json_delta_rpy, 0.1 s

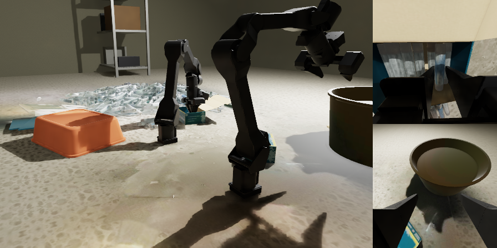R 351 -222 289, 76 1 -65, 2 -100 0, 86. L 245 421 38, -4 -15 -99, -20 -97 16, 21. Camera -483 -732 389, 49 82 -28, 86 -51 0

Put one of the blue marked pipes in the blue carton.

{"left": {"position": {"x": -0.6, "y": -0.8, "z": -0.1}, "rotation": {"roll": 0.0, "pitch": 0.2, "yaw": 0.0}, "grip": 0.33}}
